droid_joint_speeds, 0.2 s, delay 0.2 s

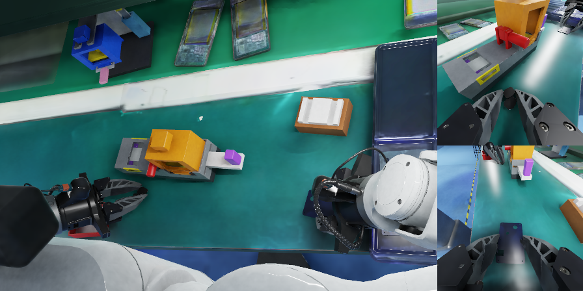R joints -11 -19 -44 -123 41 2 8, 228 -91 10, 13 70 -70, 99 -17 1, 44. L joints 23 13 36 -111 -44 -18 -16, 237 297 9, 48 -57 -66, -77 -64 0, 21. Camera 19 -339 817, 32 48 -82, 17 -88 -45

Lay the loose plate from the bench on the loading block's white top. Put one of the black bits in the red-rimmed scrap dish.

[0.14, 0.18, 0.02, -0.17, 0.00, 0.12, 0.14, 1.00, -0.01, 0.21, -0.16, -0.17, 0.00, 0.13, -0.16, 1.00]
